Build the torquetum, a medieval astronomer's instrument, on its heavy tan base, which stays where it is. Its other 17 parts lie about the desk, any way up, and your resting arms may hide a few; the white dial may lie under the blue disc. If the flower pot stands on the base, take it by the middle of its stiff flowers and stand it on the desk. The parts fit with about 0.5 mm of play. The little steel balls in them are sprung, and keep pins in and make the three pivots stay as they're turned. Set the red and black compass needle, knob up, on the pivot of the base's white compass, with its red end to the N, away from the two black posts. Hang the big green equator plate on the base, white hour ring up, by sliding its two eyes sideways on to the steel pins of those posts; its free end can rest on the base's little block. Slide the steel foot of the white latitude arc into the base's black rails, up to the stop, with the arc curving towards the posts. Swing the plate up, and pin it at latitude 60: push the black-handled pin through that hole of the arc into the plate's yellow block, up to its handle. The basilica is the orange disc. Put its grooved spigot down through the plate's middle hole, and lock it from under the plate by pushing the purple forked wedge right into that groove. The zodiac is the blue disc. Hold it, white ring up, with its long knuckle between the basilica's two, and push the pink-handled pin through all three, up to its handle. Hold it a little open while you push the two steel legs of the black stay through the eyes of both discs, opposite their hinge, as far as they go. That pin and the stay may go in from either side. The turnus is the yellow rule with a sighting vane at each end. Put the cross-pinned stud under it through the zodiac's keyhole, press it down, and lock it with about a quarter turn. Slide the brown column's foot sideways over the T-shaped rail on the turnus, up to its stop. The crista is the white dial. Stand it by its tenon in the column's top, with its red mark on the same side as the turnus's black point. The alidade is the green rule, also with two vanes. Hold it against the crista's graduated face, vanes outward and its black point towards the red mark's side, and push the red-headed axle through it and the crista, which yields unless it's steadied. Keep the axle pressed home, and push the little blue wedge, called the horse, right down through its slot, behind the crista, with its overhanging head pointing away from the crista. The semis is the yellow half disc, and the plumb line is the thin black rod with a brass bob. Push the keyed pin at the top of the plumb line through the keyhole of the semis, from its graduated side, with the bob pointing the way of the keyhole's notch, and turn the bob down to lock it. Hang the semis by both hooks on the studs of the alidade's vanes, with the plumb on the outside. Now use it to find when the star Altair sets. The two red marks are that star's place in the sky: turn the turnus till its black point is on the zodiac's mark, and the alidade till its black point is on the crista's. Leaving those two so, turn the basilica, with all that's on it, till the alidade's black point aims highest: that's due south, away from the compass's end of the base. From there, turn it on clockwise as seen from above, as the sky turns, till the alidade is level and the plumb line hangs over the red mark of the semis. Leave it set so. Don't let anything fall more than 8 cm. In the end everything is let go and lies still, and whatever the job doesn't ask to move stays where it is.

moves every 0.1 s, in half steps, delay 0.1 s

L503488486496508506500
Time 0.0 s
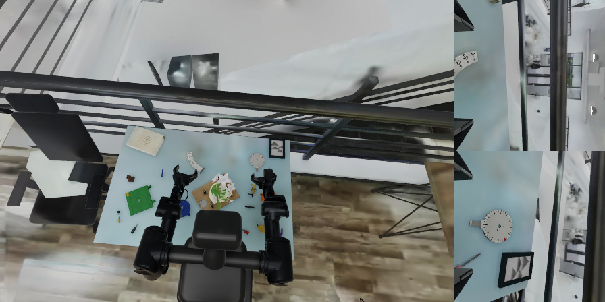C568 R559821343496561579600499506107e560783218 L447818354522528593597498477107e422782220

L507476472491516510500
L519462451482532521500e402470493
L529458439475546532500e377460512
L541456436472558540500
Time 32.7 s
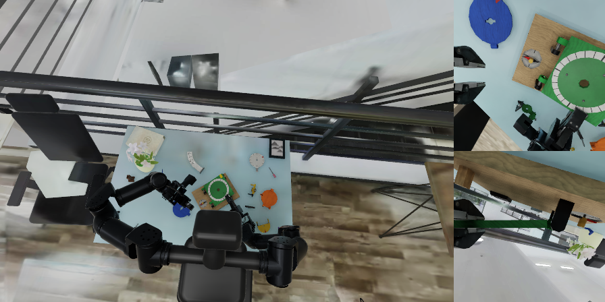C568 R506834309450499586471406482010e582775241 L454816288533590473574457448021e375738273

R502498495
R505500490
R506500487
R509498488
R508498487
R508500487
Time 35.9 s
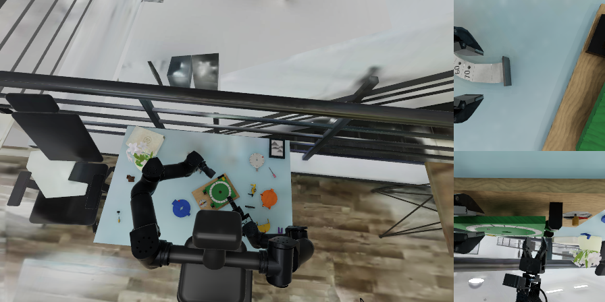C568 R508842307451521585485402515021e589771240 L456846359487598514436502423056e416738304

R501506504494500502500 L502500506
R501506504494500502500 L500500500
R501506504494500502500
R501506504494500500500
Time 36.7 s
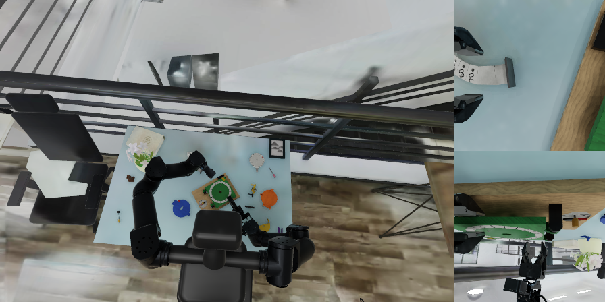C568 R508844307451525583487403522021e590771241 L456846361484597515434501425056e419738305

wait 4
L497516503
L492530507500498500500
L489542504
L491546503
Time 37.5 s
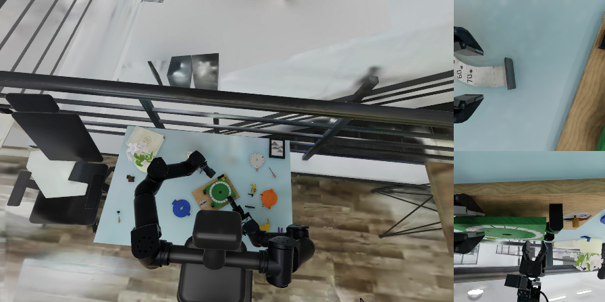C568 R508844307451526583487403522021e590771241 L455849362483597516434501425056e421740305

L494540500
L494532500
L497518499500498500460
L499508498500498500460
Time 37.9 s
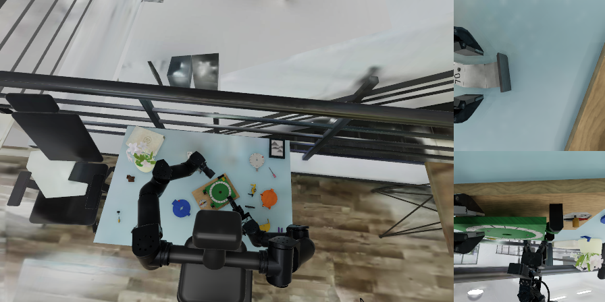C568 R508844307451526583487403522021e590771241 L454855363483597516434501425051e424744303

L499502498500500500460
L499502498500500500467
L499502498500500500467
L499502498500500500467
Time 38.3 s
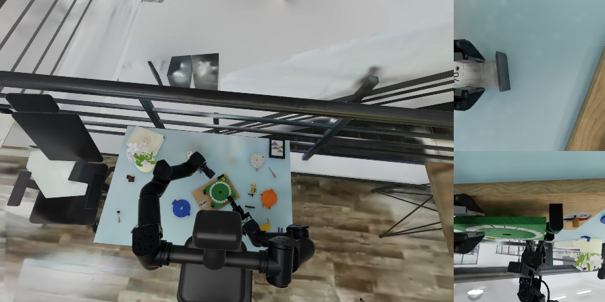C568 R508844307451526583487403522021e590770241 L454856363483597516435501424033e425744303

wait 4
R507496489 L499488498
R515492476 L499472498
R521492465 L503444501494486494490
R520492461 L508426504488472490490
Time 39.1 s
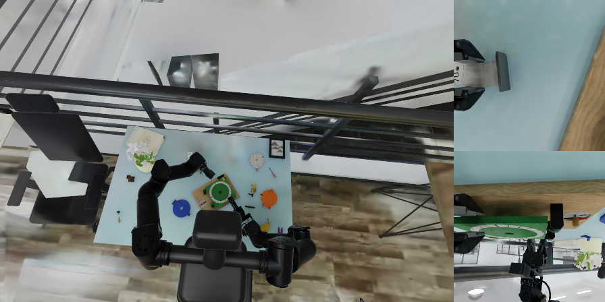C568 R510843305451526583487403522021e592769240 L454853361483598514436499424033e423742304

R516482462504500501500 L527412505478452480490
R514472463509500501500 L544410499469436473490
R503438501532496501511 L557414499463432469490
R492408543554492502511 L558420496461434467490
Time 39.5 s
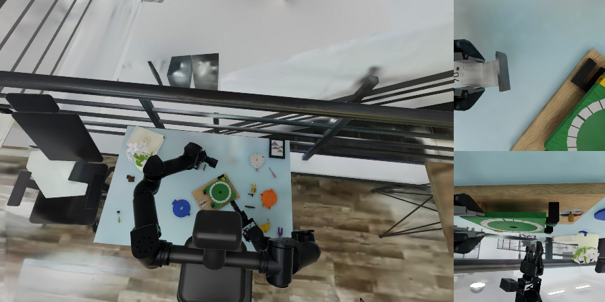C568 R513837299450519585487402515023e595768237 L459838358496599490466489407033e420737306

R489400576562490501515 L565426492457438464490
R488398591562490501510 L568432488456440460490
R491400599560488502514 L568434488453442457490
R490402601559486500510 L569434486452446456490
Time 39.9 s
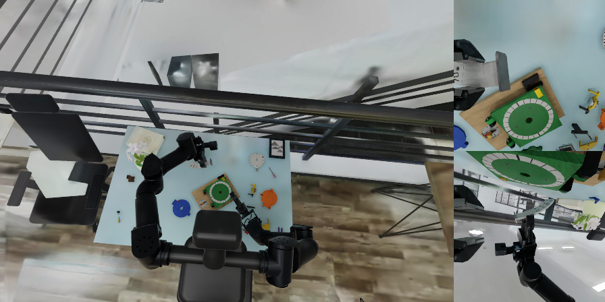C568 R512819311445487583489403478038e594768241 L471825355526591467499466406033e423737307

R492420596551488499506 L573432484451450452490
R493434587542490500500 L577430483450452448490
R496460565527492499500 L581426482451456445490
R497478550516496498500 L582422479453460445490
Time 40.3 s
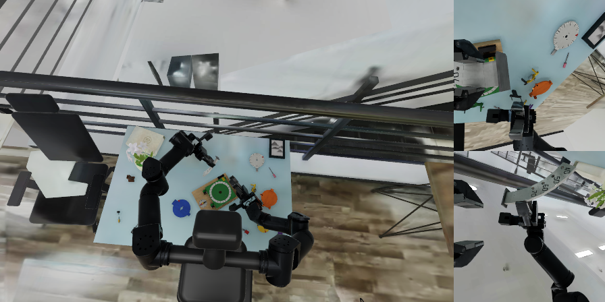C568 R510802330438459566493418443047e589768253 L487809351571555456512429431033e426740306

R498492524508498499500e487504507 L574426482462468452490
R496496508 L562432484469476460490
L543448489481484471490e491530482
R499504496 L528464494489490483490e495524485
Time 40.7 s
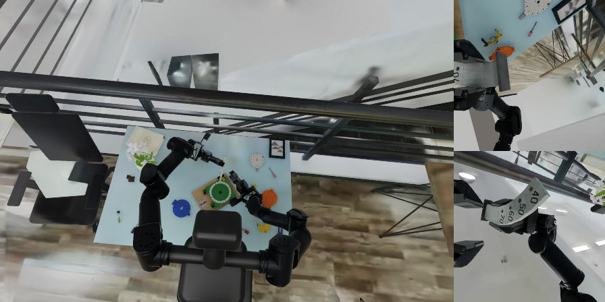C568 R510800335437455563494422438047e587768256 L502796347591519463500412453033e425746303

L513478500494496489490
L505486502
L501494504
L499494504
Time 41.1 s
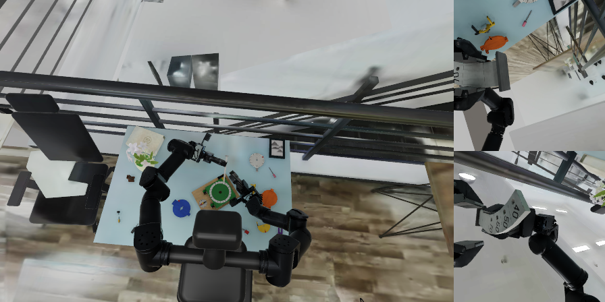C568 R510800335437455563494422438047e586768255 L504793346593513464496410456033e425748301

L501494504
L501494504
L501494504
L501494504
L501494504
L501494504
L501496502
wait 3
R489494510
R480488520
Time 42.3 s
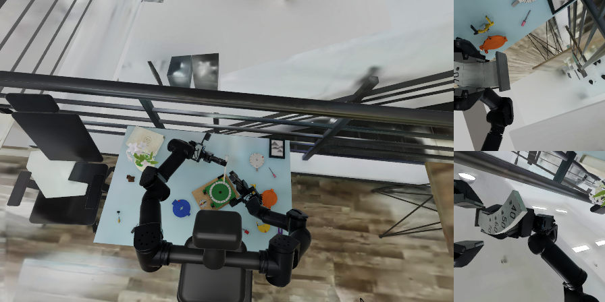C568 R509800335437455563494421438047e586768256 L504792346593512465495410456033e425748301

R472480527
R472478529
R475480526
R480482522
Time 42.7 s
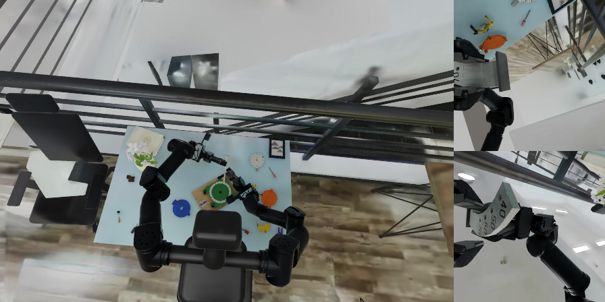C568 R504797339437455563494421439047e584768258 L504792346593512465495410456033e425748301

R490490512498500501460
R498494505498500501460
R501498502500500500464
R501498502500500500466
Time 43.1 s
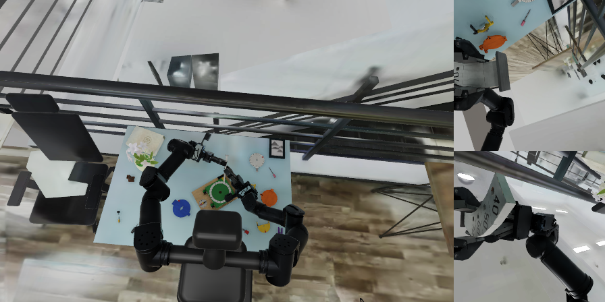C568 R502795341437456563494421439034e583768260 L504792346593512465495410456033e425748301

R501500502500500500466
R501500502500500500466
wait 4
L500500500501500502514
L500500500501500502510
L500500500500500500509
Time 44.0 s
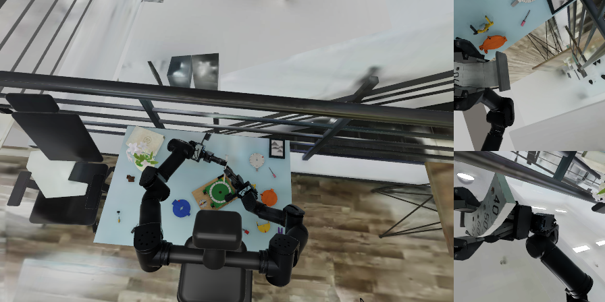C568 R502795341437456563494421439034e583768260 L504792346593513465495410456037e425748301

hold
hold
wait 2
L487498505
L474496509
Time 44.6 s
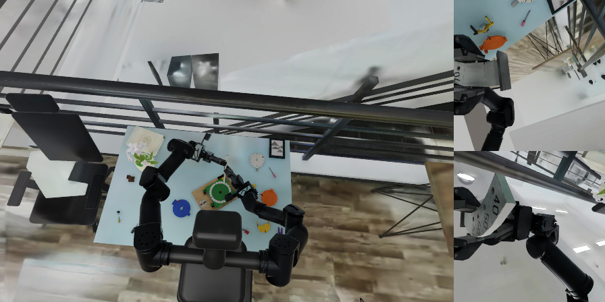C568 R503796341437456563494421439034e583768260 L504792346593512465495410456042e424748301

R503510503490504508490 L463498515
R506522506478508514490 L461498516
R506536506459514527490 L461510510505504513500
R509542507445520537490 L461522503506510523500
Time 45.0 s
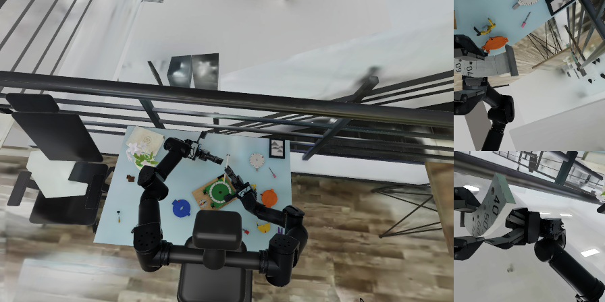C568 R504799343443459571497414449034e582769258 L498791349592513464496410456042e423746302

R508540506438522541490 L446542498512520545500
R508538506435524544490 L431560497518526563500
R510534505435524544490 L423548504519524559500
R510532505435526544490 L419536512516516550500
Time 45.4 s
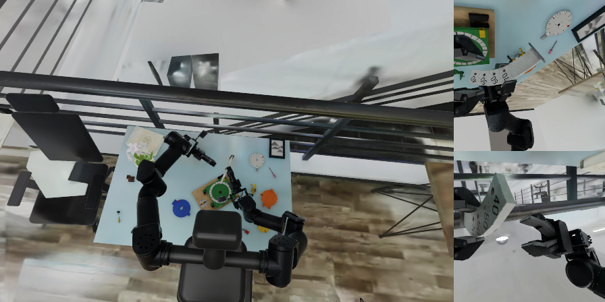C568 R506807345463480591516402485034e582772252 L488800348580541456515415449042e423741305

R512530504435526544490 L434524511510508535500
R508530504435526544490 L454514508506506523500
R506528504435526544490 L478508504502504512500
R504528505435526544490 L492502501
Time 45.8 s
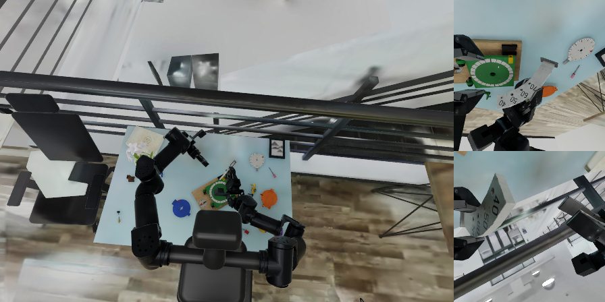C568 R509817346483524596549418530034e580775247 L475805350563563454531426440042e421736307

R502528506441524542490e455522486
R502530506444524539490e446522492
R500532500455520533490
R496526501466516525490
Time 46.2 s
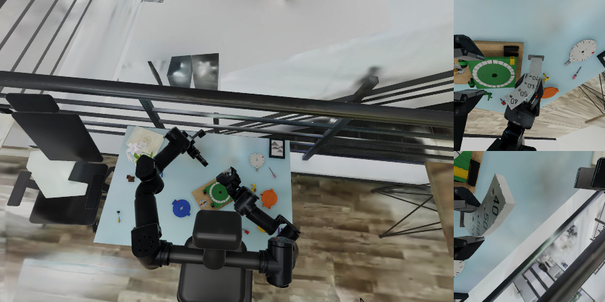C568 R509824347485558580574453548034e572779245 L474805350562564454531426440042e422735307

R496530499479510514490
R493526498492506507490
R492528494
R493528492
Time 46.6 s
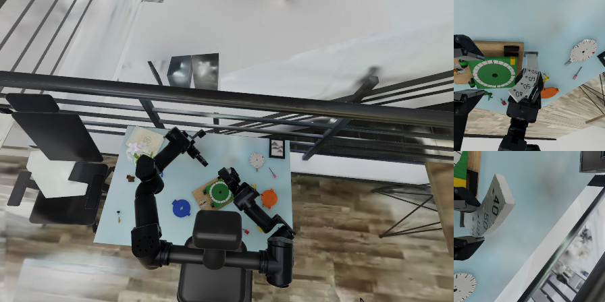C568 R508829347484566573581466548034e567780245 L474805350562564454532426440042e422735307

R494516496
R497508497
hold
hold
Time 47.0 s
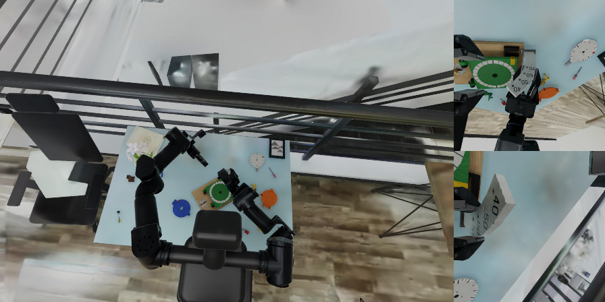C568 R507832346484567573581467548034e566780245 L474805350562564454532427440042e422735307

hold
R497504497
R497508497
R499508496
R499504498
R497502497
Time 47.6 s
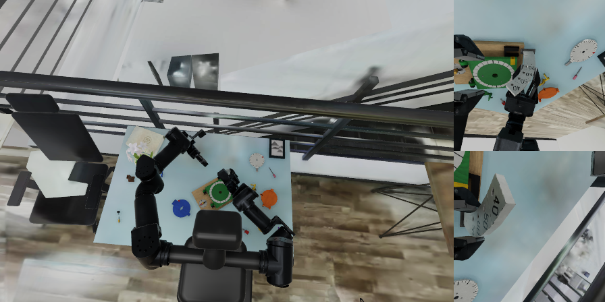C568 R507833346484566573581467548034e566780245 L474805350562564454532427440042e422735307

R496502495
R494502494
R494502494
R491502493e505498507
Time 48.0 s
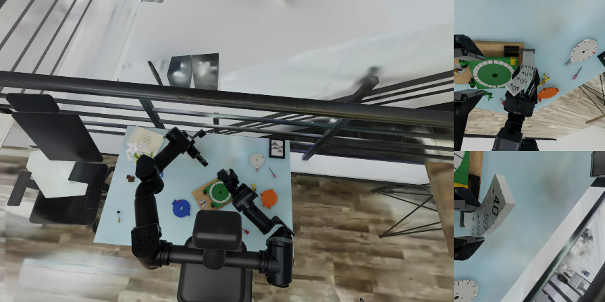C568 R507833346484566573581466548034e566781244 L474805350562564454532427440042e422735307

R491502493e505496509
R494502494
R494502496
R494502496
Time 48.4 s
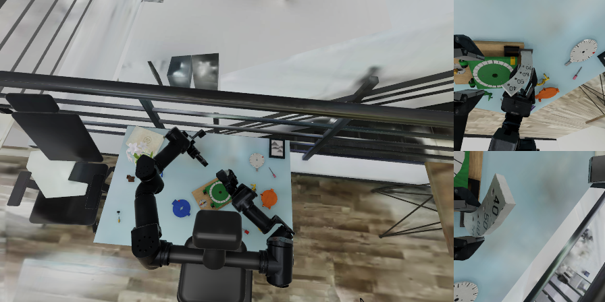C568 R505833345484566573581466548034e566780245 L474805350562564454532427440042e422735307

R496502495
R497502497
R497502497
R497502497
R497502497
R497502497
R497502497
R497502497
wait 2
R494500496
R492500494
R489500493
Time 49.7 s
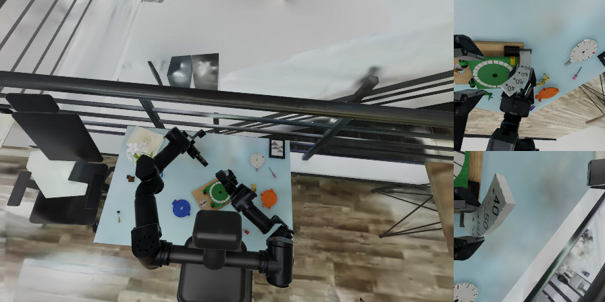C568 R504833344484566573581467548034e566780245 L474805350562564454532427440042e422735307

R492500494
R491500493
R491500493
R497500497e506498504
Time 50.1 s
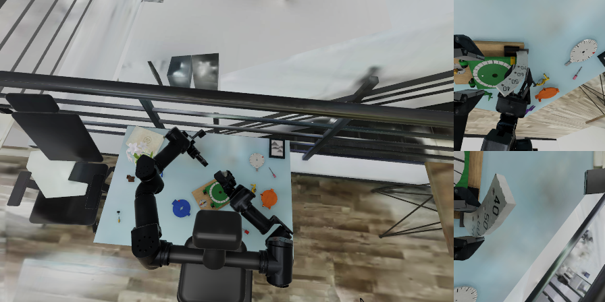C568 R502833343484567573581467548034e565781245 L474805350562564454532427440042e422735307

Re508496506
R505500502
R505500502
R505500502
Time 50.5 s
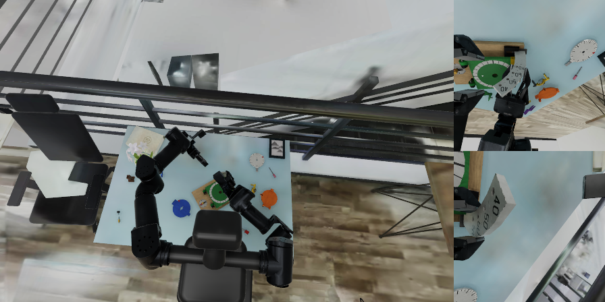C568 R501833342484567573581467548034e565781246 L474805350562564454532427440042e422735307

R505500502
R505500502
R505500502
R503500503
R503500501
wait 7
R497500499
R492500494502500499490
R487500492
R481500490
R479500488
R479500488
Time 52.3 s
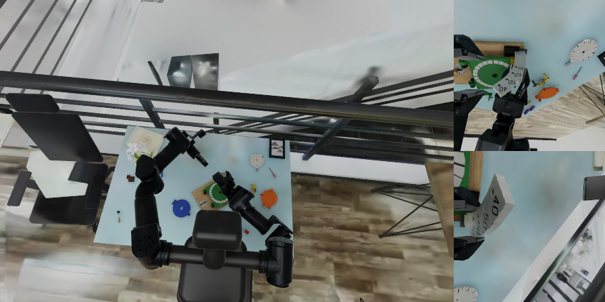C568 R501833342485566574581465547034e564781245 L474805350562564454532427440042e422735307

R479500488e500498506
R479500488e503498508
R485500493
R490500497
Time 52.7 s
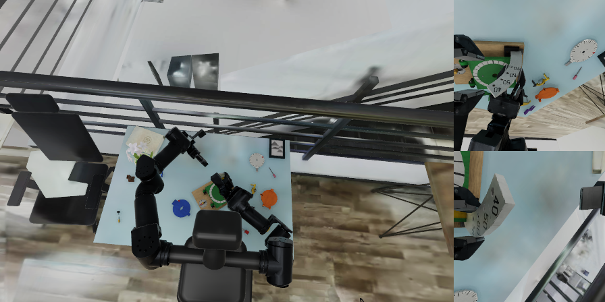C568 R498833340485566574581465547034e564781246 L474805350562564454532427440042e422735307

R492500496
R492500496
R493500498
R493500498
R492500496
R492500496
R492500496
R492500496
R492500496
R495500498
R495500498
R495500498
R495500498
R495500498
R497500499
hold
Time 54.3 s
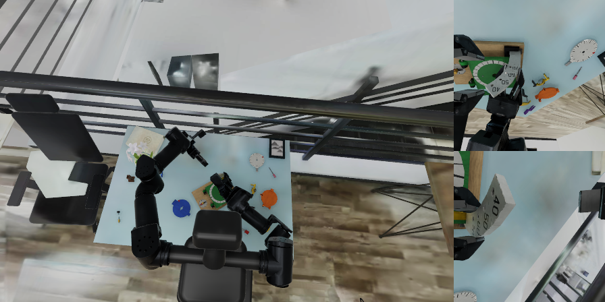C568 R497833340485566574581466547034e564781246 L474805350562564454532427440042e422735307

hold
R497500499500498500516
R497500499500498500516
R500500500500500500514
R506498506
R506498506
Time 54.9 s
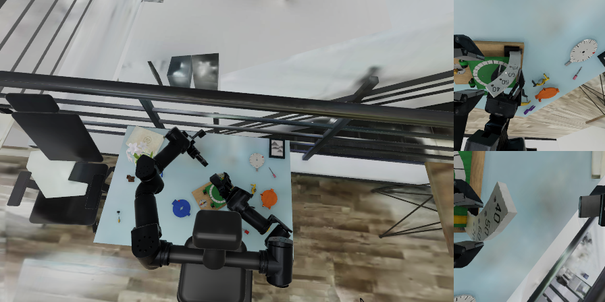C568 R496833339483566573581467549048e564781246 L474805350562564454532427440042e421735307

R506498506
R506496506
R509488495 L485506488503498501500
R509480484 L470510475
R511476477 L439520449502496506500
R513474476 L422530430503496509500
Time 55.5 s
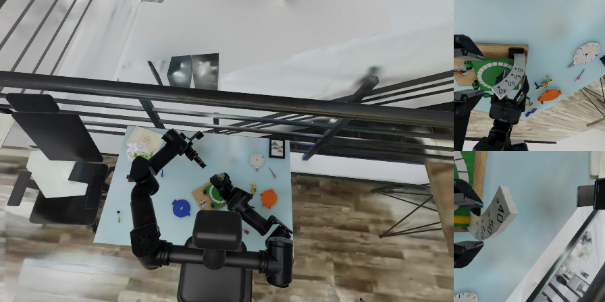C568 R497831337484566573581466548048e565781244 L469807347561566456534429439042e413736304

R522468473503500497500 L407534419505494513500
R534462471505498496500 L406534415505492515500
R566454464511490490500 L405534413508492516500
R591446459517482483500 L403536412509492518500
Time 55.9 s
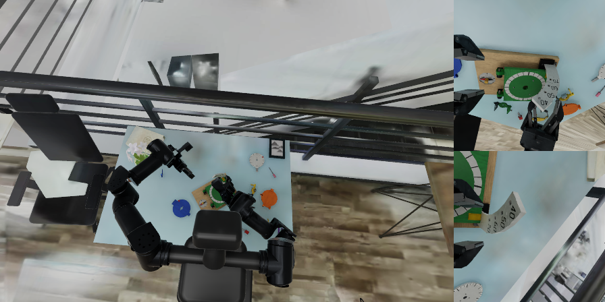C568 R500825332484565574580465549048e569781241 L453813334556573462543435438042e394738293

R606460447527470469492 L402536410509490520500
R604472440536460459492 L403536412510490522500
R582506432540454452485 L401534412510490522500
R564526435544452450489 L403534412510488522500
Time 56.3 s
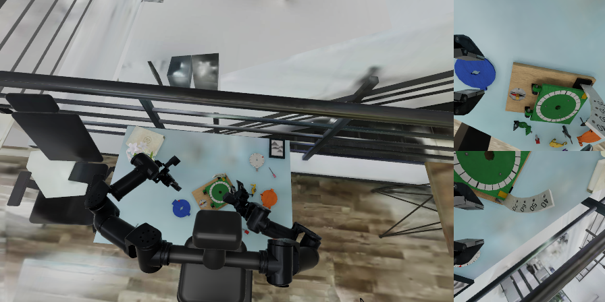C568 R517816323479553582562442553042e595768235 L433820318546584472557448436042e376736276

R533554433542450451487 L400536410509488524500
R518570436541452449492 L401538408509488526500
R485586440539456454493 L404536409509488524495
R464594441535458460500 L400536404509488524495
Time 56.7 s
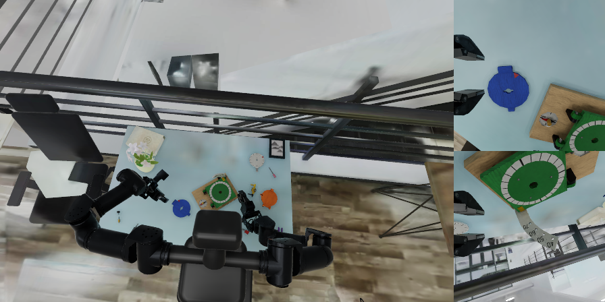C568 R524825309463533587513409540026e605758234 L411828300531594486571467438042e365724258

R447580453524468472500 L400538404509488524500
R448566468517480481500 L400538400506488523500
R456540484511490490500 L400538400505490520500
R468528488506494494500 L398538400505490520500
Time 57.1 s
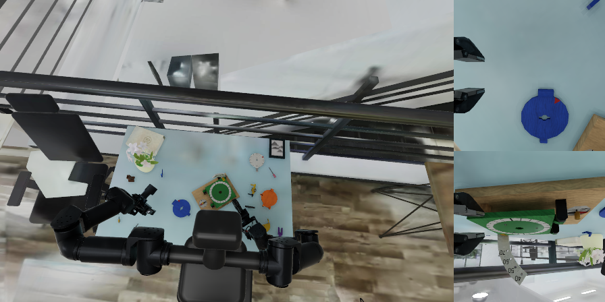C568 R516839301452527583490404525024e598765236 L393834287517598495580484442038e361713248

R483510495 L399536402505490520500
R493502498 L401536402502492516500
L414532414500494513500
L424528425501496510500e501494504
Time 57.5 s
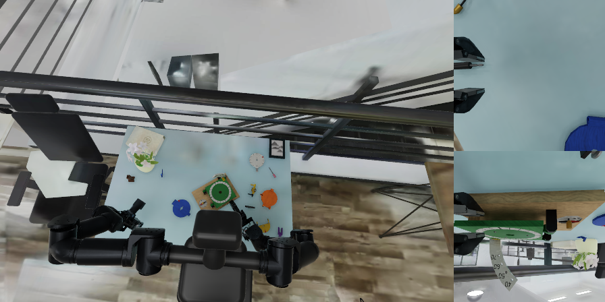C568 R512842300451527583487404523024e594769237 L372842268504600502584498446038e360706244

L447518447500496506500e500498506
L459512455498498505500
L481506483
L492504490
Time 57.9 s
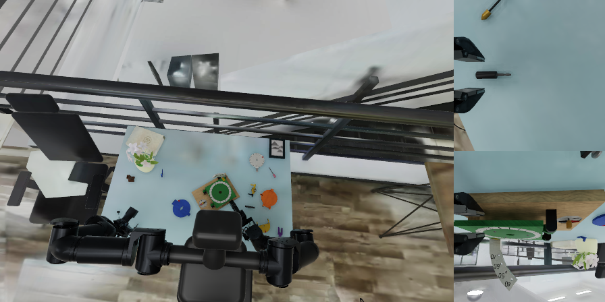C568 R512842300451526583487404523024e594769237 L362846259500600503585502448038e360706244

hold
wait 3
L501516497497498499500
L499530498496498499500
L502542499
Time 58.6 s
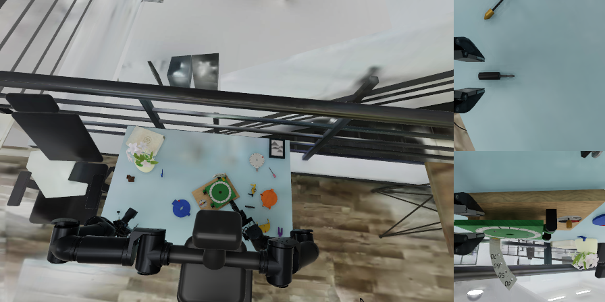C568 R512842300451526583487403523024e594769237 L361848258499600502586501449038e360708244

L501544504
L501536502
L502528499
L501514497499498498461
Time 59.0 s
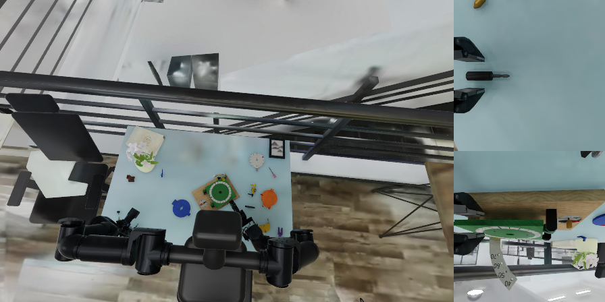C568 R512842300451526583487403523024e594769237 L361855259499600501586501449038e361715245

L501504497499498498461
L499500498498500501473
L499500498498500501487
L500500500500500500487
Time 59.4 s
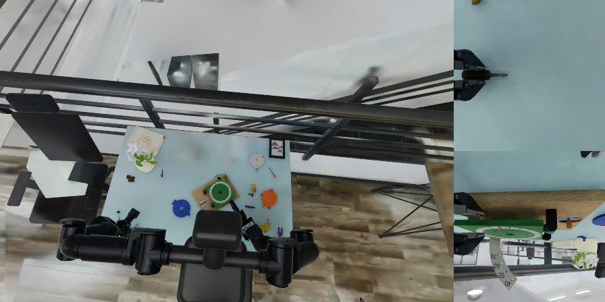C568 R512842300451526583487403523024e594769237 L361856258500600501586501449013e361717245

L503500501499500498487
hold
hold
hold
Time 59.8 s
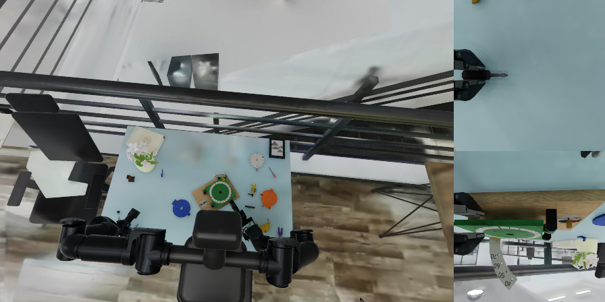C568 R512842300451526583487403523024e594769237 L362856258500600500586500449013e361716245

hold
R495504510 L501486502
R488506521 L501472502
R486506526 L507452513507510502490
R486504526 L516440522511520500490
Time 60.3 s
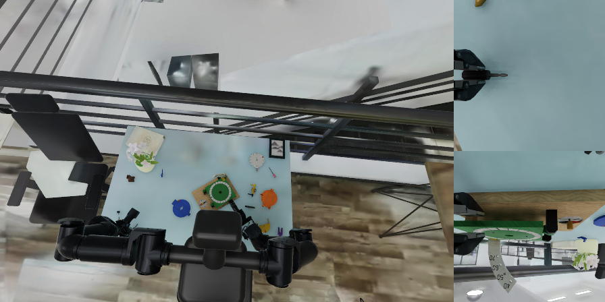C568 R511843302451526583487404523024e593769238 L362853258500600501585500448013e360713245

R487506524 L549442548517534500490
R487504524 L573448574522542501490
R492500518 L597458588522544496490
R495494510 L594464592523542498490
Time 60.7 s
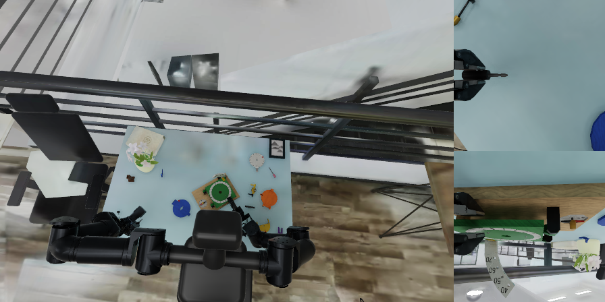C568 R508844306451526583487403522024e590771240 L372843269501599512569508428013e360705244

R499490504504500501500 L597470593523540498490
R499488503508500499500 L601474591521540499490
R500490500511500496500 L603476593520540497490
R499488498513500495500 L605478592520540497490
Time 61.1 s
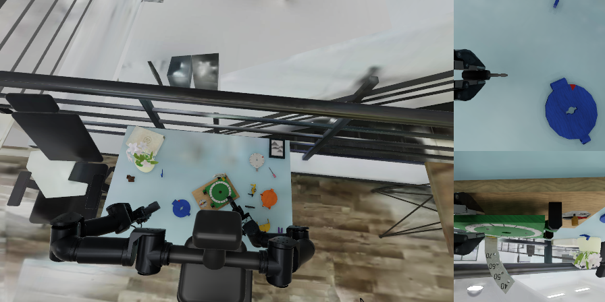C568 R508842307451523584486403519024e590771240 L390837286507597525545520413013e360708246

R497488497514500497500 L603480591520538497490
R497488497514498497500 L604480590520538497490
R497488497513498495500 L603482591521538499490
R497488497513498495500 L604482588520538497490
